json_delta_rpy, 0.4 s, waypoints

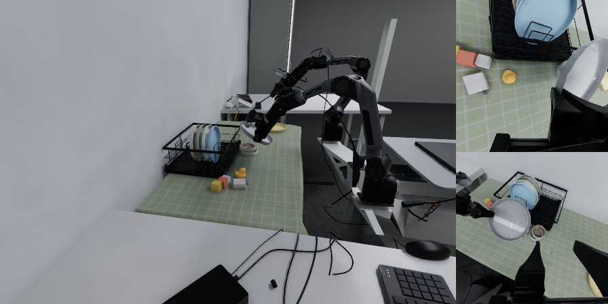R 313 -257 307, 67 14 -72, 30 -95 9, 64. L 399 -8 166, 39 -47 -79, -26 -88 40, 6. Camera 404 1121 576, 10 -92 -39, -99 -11 0

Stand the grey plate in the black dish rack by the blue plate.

{"right": {"position": {"x": 94.8, "y": 61.9, "z": 12.6}, "rotation": {"roll": 1.0, "pitch": 7.2, "yaw": 12.2}, "grip": 0.44}, "left": {"position": {"x": 33.7, "y": 13.9, "z": 69.5}, "rotation": {"roll": -0.5, "pitch": -15.7, "yaw": -3.4}, "grip": 0.00}}
